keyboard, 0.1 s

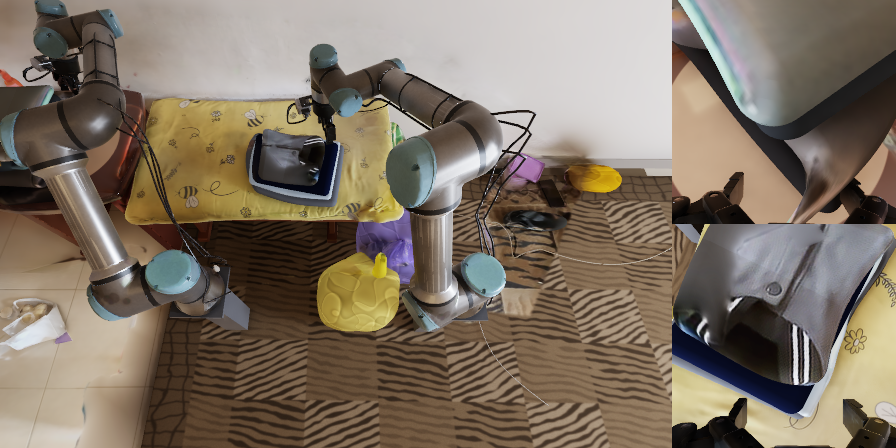R -35 964 793, -1 100 1, -30 -1 95, 88. L -909 948 914, -29 91 -28, -80 -6 60, 87. Camera 1168, 0 91 42, 100 0 0

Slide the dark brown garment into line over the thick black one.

R> x1 L> a1
